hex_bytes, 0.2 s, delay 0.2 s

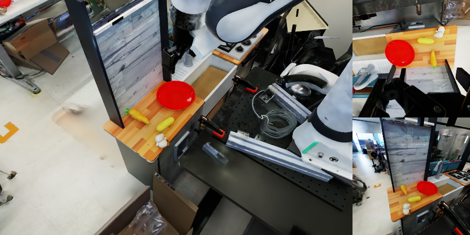R 20 485 558, -7 98 18, -69 8 -72, 86. Camera 877, 1 80 60, 100 -1 0

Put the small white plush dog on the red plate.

8228889337E082381E023
